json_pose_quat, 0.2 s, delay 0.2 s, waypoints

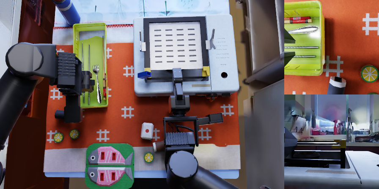R 435 -80 115, 100 4 -1, -1 -1 -100, 0. L 402 221 43, 1 0 -100, -5 100 0, 15. Camera 230 11 843, 19 2 -98, 1 -100 -2
{"right": {"position": [0.435, -0.080, 0.115], "rotation": [0.505, -0.512, 0.491, -0.491], "gripper": 0.000}, "left": {"position": [0.402, 0.221, 0.043], "rotation": [0.006, -0.026, 1.000, -0.001], "gripper": 0.015}}

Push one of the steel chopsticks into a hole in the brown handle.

{"right": {"position": [0.383, -0.077, 0.126], "rotation": [0.479, -0.568, 0.467, -0.480], "gripper": 0.040}, "left": {"position": [0.401, 0.221, 0.043]}}
